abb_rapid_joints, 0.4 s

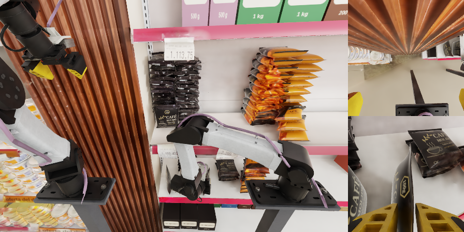R joints 64 175 73 8 59 82, 247 -127 111, 75 -42 -52, -37 -91 20, 17. L joints 22 63 90 -92 10 20, 187 355 686, 45 0 -90, 0 -100 0, 94. Camera -271 -15 801, 86 6 -50, 5 -100 -4
T_ROB_R: MoveAbsJ [63.8,175.4,72.6,8.2,59.0,81.8], vmax, fine, tool0;
T_ROB_R: g_MoveTo 17.2;
T_ROB_L: MoveAbsJ [22.0,62.7,89.5,-91.9,9.7,19.7], vmax, fine, tool0;
T_ROB_L: g_MoveTo 94.4;

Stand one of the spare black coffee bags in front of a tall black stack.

T_ROB_R: MoveAbsJ [67.9,172.7,70.5,-0.2,57.7,91.0], vmax, fine, tool0;
T_ROB_R: g_MoveTo 0.0;
